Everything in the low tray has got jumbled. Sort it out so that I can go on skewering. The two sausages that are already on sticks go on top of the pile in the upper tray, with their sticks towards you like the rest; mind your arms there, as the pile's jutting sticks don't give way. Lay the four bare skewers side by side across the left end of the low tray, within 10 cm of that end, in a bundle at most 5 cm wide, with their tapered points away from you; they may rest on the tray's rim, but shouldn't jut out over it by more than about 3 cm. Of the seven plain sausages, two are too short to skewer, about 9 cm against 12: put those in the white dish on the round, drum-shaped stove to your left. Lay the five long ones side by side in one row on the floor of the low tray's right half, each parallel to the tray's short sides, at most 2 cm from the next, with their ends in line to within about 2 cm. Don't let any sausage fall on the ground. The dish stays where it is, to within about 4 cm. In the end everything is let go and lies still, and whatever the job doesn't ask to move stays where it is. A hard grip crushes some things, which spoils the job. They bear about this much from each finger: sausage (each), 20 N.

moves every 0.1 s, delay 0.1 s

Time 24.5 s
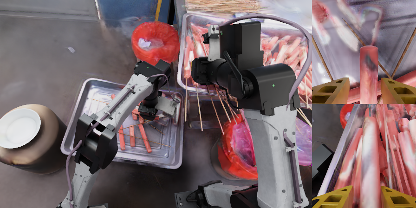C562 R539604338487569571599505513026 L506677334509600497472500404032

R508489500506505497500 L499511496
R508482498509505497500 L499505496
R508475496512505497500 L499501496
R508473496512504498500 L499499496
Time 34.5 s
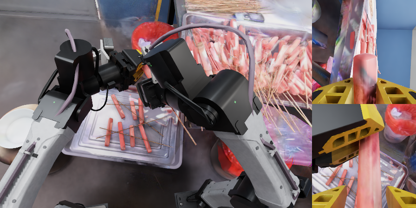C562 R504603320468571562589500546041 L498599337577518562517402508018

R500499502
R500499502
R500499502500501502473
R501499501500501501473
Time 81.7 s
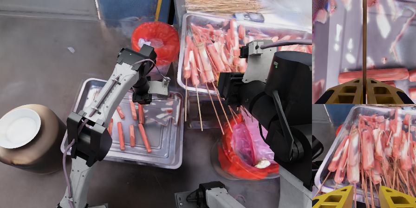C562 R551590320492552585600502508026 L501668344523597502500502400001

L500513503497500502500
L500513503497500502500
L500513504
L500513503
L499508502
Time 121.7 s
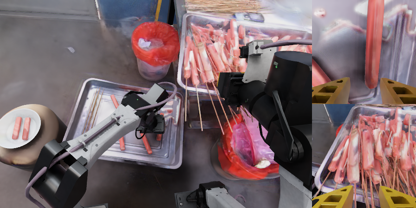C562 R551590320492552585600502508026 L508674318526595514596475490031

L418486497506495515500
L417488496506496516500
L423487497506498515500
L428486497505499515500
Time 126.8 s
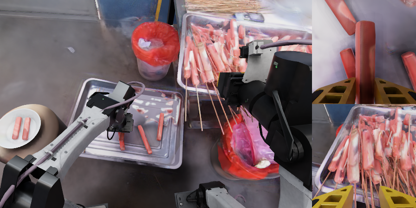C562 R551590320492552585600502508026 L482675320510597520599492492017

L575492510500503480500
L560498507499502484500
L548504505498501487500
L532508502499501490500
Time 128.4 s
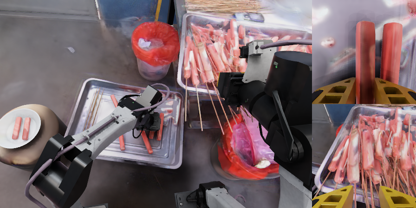C562 R551590320492552585600502508026 L509683325531593521595471488017

hold
hold
hold
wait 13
L500499501500500500507
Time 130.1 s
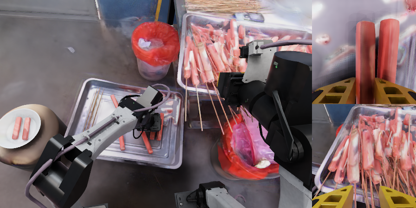C562 R551590320492552585600502508026 L510683324532593520595470488017

L500499501500500500507
L500496501
L500493500
L500485498
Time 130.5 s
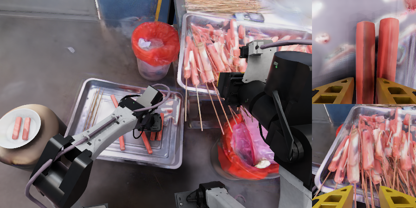C562 R551590320492552585600502508026 L510682324531593519595470488023

L500478498
L499470496503497500500
L498463494504494501500
L492461490505484507509
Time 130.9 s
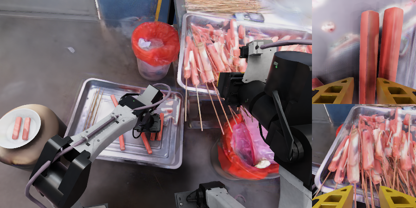C562 R551590320492552585600502508026 L508680321528595515596474490023

L486463488505475512509
L479471486504467516500
L475477488504462517500
L479482494506467513500
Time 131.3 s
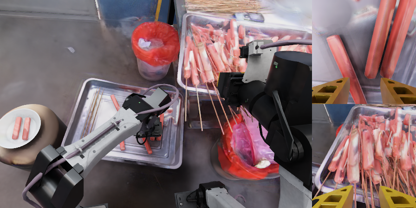C562 R551590320492552585600502508026 L504673313508599515599491510032

L485485500507473508500
L491489503507482504500
L495492504506489502500
L498493504505494500500
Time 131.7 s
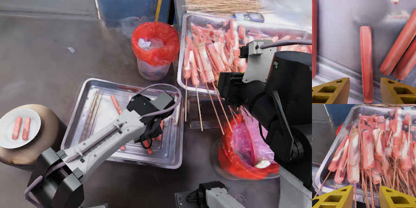C562 R551590320492552585600502508026 L499671311494598518594500533032

L499493503504497500500
L499493503503498500500
L499493502503499500500
L500494502
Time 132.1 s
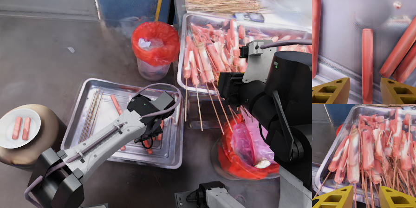C562 R551590320492552585600502508026 L499670312493598519593500537032

L500495501
L500495501
L500495501
L500496501
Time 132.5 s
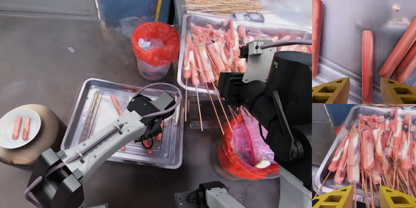C562 R551590320492552585600502508026 L499670312492598520593500537032

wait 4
L500506500
L501510500499500501500
L500521501
L499532502497500502500
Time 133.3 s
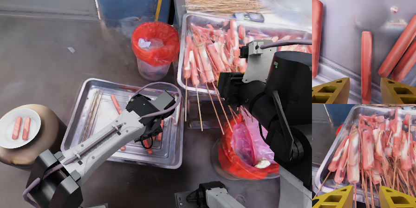C562 R551590320492552585600502508026 L499669313494597522593498537032

L496541500495500504500
L493545499494500505500
L493542498494500505500
L491537496494500505500
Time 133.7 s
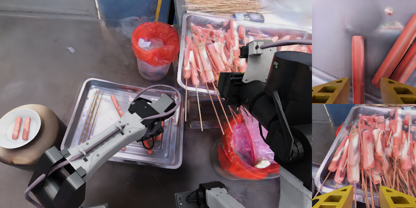C562 R551590320492552585600502508026 L501675314495597524593496537032

L491530497494500505500
L491526497494500504500
L491524497495500504500
L492522496495500504500
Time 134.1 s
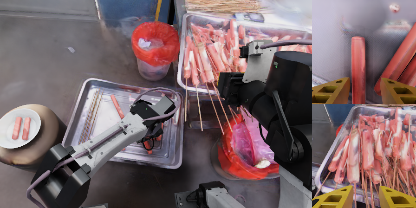C562 R551590320492552585600502508026 L501678315494597523593497537032

L492521496495500504500
L492521496495500504500
L492521496495500504500
L493517496495500504500
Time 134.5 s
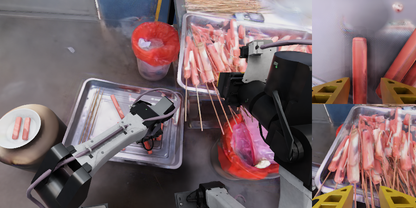C562 R551590320492552585600502508026 L500680314493597522593498537032

L496510498497500502483
L499504499499500500483
L500501499499500500491
hold
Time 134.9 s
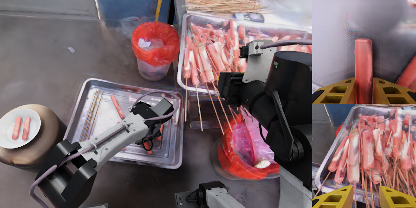C562 R551590320492552585600502508026 L499683314491598519593501537016

hold
hold
L500500499499500500495
L500500499499500500495
L501496500
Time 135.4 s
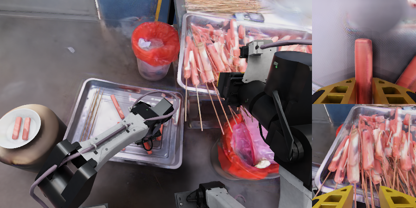C562 R551590320492552585600502508026 L499683314491598519593501537014

L501492500500500499508
L502483501500501499500
L502473503501502498500
L508468515505511492500
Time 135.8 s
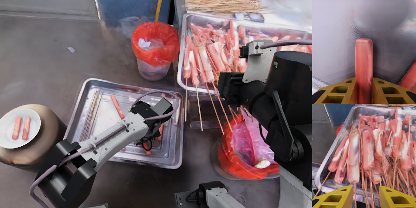C562 R551590320492552585600502508026 L497682313489598517593504537014

L513466526508518486500
L516470536509529479500
L520472542510538473500
L520483534508538475500
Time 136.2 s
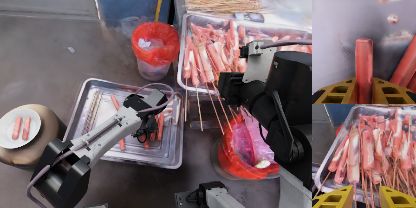C562 R551590320492552585600502508026 L498679321504598521597491522014

L519494520505535480500
L519506504502525487500
L516517496500517493500
L512518493499509497500
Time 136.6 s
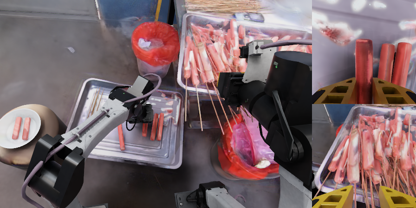C562 R551590320492552585600502508026 L502678330528593523596473493014

L509512495499505498500
L508503497501503497500
L507498498501503497500
L506497498501502498500
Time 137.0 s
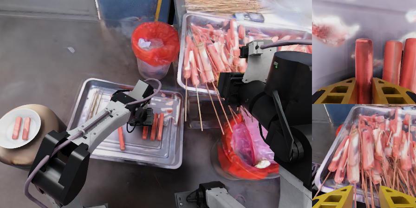C562 R551590320492552585600502508026 L502683329530593521595472490014

L507496498501502498500
L506496498
L506496498
L505496499
L504497499
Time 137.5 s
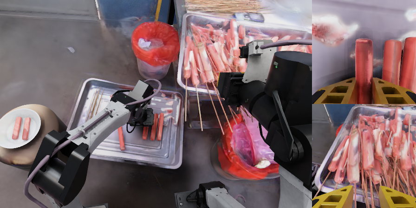C562 R551590320492552585600502508026 L503683329530593520595471489014

L504497499
L503497498
L502497499
L501497500
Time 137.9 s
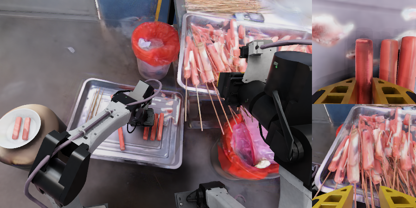C562 R551590320492552585600502508026 L504683329531593520595471488014

L500497500
L500497501
L500497501
L500497501
L500497501
L500497501
L500497501
L500497501
L500498501
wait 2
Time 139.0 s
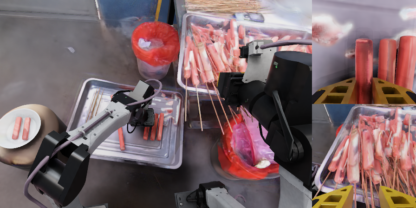C562 R551590320492552585600502508026 L504683329531593520595471488014

hold
L500499500500500500514
L500499500500500500508
L500496500
L500493499
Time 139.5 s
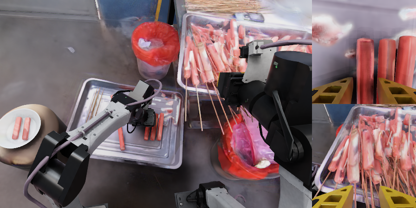C562 R551590320492552585600502508026 L504682329532593521595470488023

L499484496
L499475495
L494468493501497502500
L489465491503495504500
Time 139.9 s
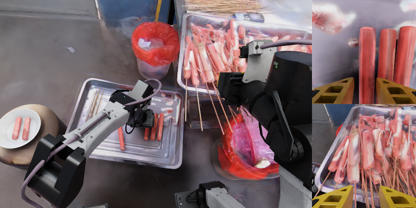C562 R551590320492552585600502508026 L502679326530594518595472489022

L471471482502488510510
L456478477502482516510
L444487474501478520505
L438498471498476523500
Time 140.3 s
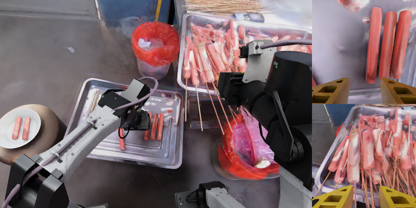C562 R551590320492552585600502508026 L494668318521595521598479496032

L449504479498480520500
L460506487499483516500
L474506495499488511500
L482506497499492509500
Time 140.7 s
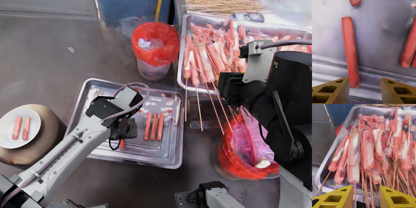C562 R551590320492552585600502508026 L482666310504598521599493512032

L488506500499495506500
L489506500499496506500
L490506499499496505500
L491506499499496505500
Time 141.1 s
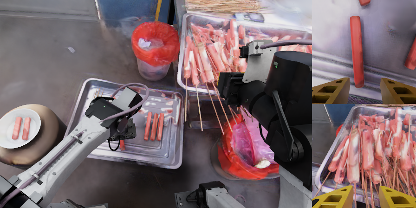C562 R551590320492552585600502508026 L480667310500598521599497515032

L492506499499497504500
L495505500499498503500
L497504500
L499503500
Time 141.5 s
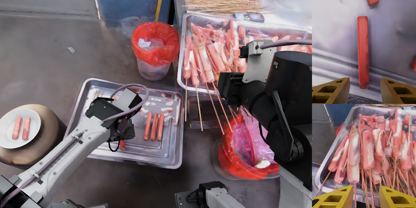C562 R551590320492552585600502508026 L478667309496598521598500518032

L500503500
L500503500
L500503500
hold
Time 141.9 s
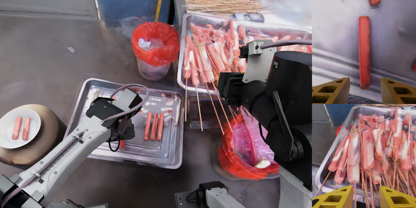C562 R551590320492552585600502508026 L478668309495598520598501518032

hold
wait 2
L500505501
L500509502500499500500
L499519505
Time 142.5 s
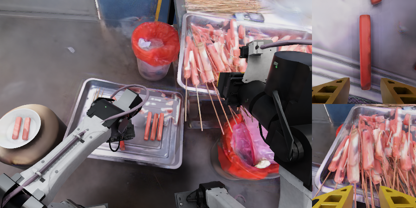C562 R551590320492552585600502508026 L478669309495598519598502518032

L499526509500498499500
L497528508
L498527507
L499520505
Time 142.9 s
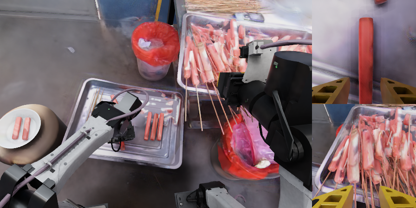C562 R551590320492552585600502508026 L477678311494598519598502520032

L500514504
L501507503
L502504503
L502501504
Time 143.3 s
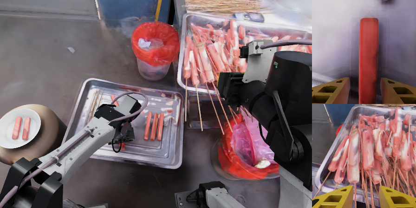C562 R551590320492552585600502508026 L477682312494598518598502521032

L502501503
L502500503
L502500503
L502499503
L502500503
L501500502501500499482
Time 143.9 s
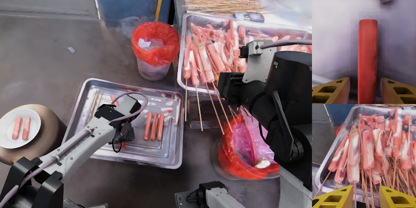C562 R551590320492552585600502508026 L477683312494598519598502521032

L501500501501500499482
L501500500500500499492
hold
hold
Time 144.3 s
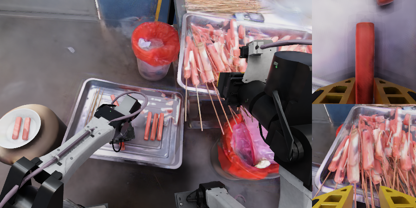C562 R551590320492552585600502508026 L477683313495598520598501521016

hold
L500496499
L500492499
L501482500
L503472502501501499500
L516467514504507492500
L530464527508512486500
L544472534508520479500
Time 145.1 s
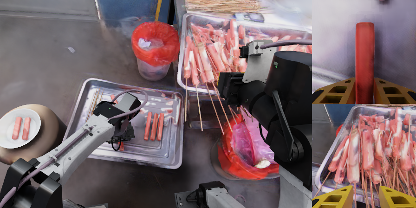C562 R551590320492552585600502508026 L477680311494599516598503519016

L554482537507525475500
L550498530503524478500
L544506520501522481500
L532510511501515487500
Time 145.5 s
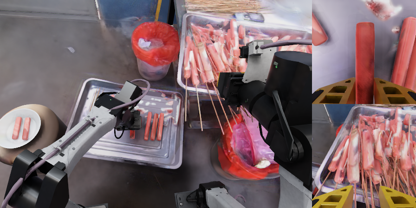C562 R551590320492552585600502508026 L490677323520595522598480498016

L523510507501509491500
L514508501500505495500
L509510497499503498500
L507506497499502498500
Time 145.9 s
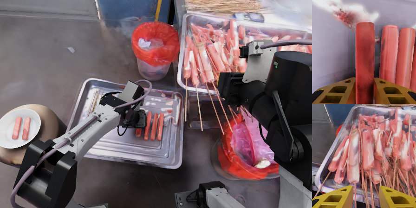C562 R551590320492552585600502508026 L496681326530593521595472489016

L506502498
L506500498
L506499499
L506498499
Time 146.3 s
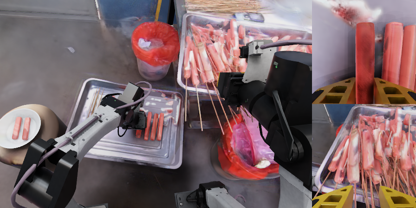C562 R551590320492552585600502508026 L496683326530593521595471489016

L506498499
L505498500
L504498501
L503499501
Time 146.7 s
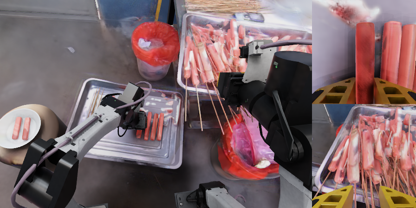C562 R551590320492552585600502508026 L496683325531593520595470489016

L503498501
L502498501
L502498501
L502498501
L502498501
L501498501
L501498502
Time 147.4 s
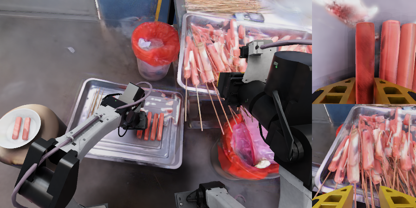C562 R551590320492552585600502508026 L497683325532593520595470489016

L501498502
L501498502
L501498502
L501498502
L500498501
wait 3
L500500500500500500506
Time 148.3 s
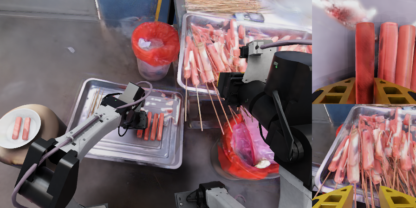C562 R551590320492552585600502508026 L497682326532593520595470489016

L500499500500500500506
L500496499
L499493498
L499484495
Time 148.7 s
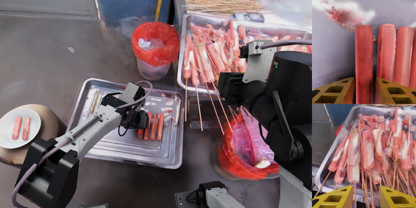C562 R551590320492552585600502508026 L497682326532592521595470488022

L498476492
L491470499502495503500
L484465506504490505500
L467468522505477511510
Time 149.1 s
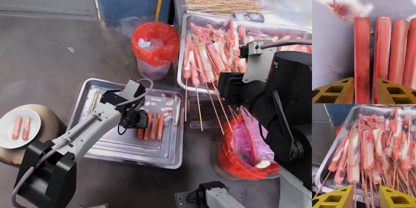C562 R551590320492552585600502508026 L496677324530594517595471490022

L451476535505466516510
L440485543503459521505
L433496547499455523500
L443504536498462520500
